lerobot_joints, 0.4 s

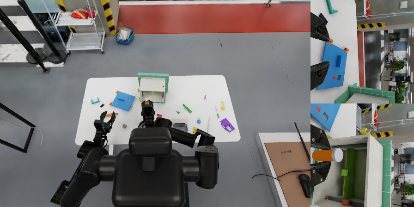R joints -35 -21 73 -100 -53 8 -65, 524 47 122, 93 11 -34, 12 -99 0, 22. L joints 30 35 1 -115 31 2 8, 452 314 93, 96 -9 -26, -9 -100 1, 42. Camera -122 -30 1256, 49 1 -87, 1 -100 -1
{"right_j1.pos": -35.2, "right_j2.pos": -20.6, "right_j3.pos": 72.7, "right_j4.pos": -99.9, "right_j5.pos": -52.8, "right_j6.pos": 8.1, "right_j7.pos": -64.8, "right_grip.pos": 23, "left_j1.pos": 29.7, "left_j2.pos": 35.1, "left_j3.pos": 1.0, "left_j4.pos": -114.9, "left_j5.pos": 31.3, "left_j6.pos": 1.9, "left_j7.pos": 8.2, "left_grip.pos": 44}

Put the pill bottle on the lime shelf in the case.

{"right_j1.pos": -34.1, "right_j2.pos": -21.1, "right_j3.pos": 69.4, "right_j4.pos": -102.0, "right_j5.pos": -53.1, "right_j6.pos": 9.4, "right_j7.pos": -69.1, "right_grip.pos": 0, "left_j1.pos": 29.7, "left_j2.pos": 35.1, "left_j3.pos": 1.0, "left_j4.pos": -114.9, "left_j5.pos": 31.3, "left_j6.pos": 1.9, "left_j7.pos": 8.2, "left_grip.pos": 43}
